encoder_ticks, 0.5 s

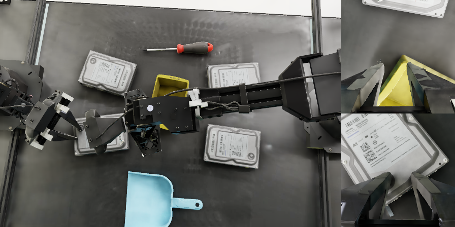R joints -24 -16 84 0 -23 0, 95 -255 44, 29 64 -71, 91 -41 0, 21. L joints 9 35 -20 -2 66 -13, 74 -69 85, -2 -14 -99, -92 -38 7, 23. Camera 175 22 774, -20 -3 -98, -7 100 -1
1776,1868,3000,2052,1788,2050,21,2150,2451,1821,2026,2801,1897,23

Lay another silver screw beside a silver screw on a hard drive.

1776,1868,3000,2051,1788,2050,20,2032,2424,1879,2081,2970,2200,23
